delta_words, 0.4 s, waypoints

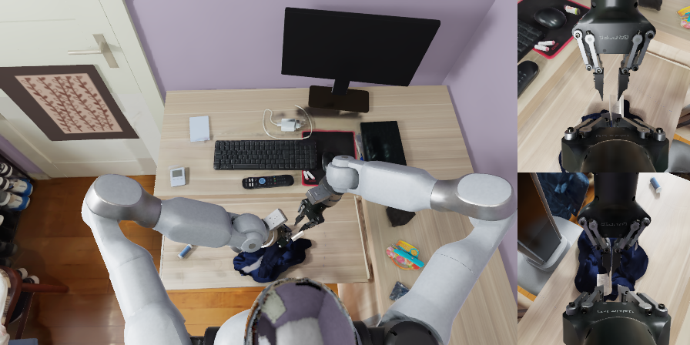R 117 1174 393, -38 90 -21, -50 0 87, 23. L 92 1188 379, 46 85 27, 50 0 -86, 4. Camera 1314, -1 89 46, 100 1 0

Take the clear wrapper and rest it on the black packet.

R left 2 down 8 near 2 tipaway 0 close 1 L right 0 tipaway 0 close 4
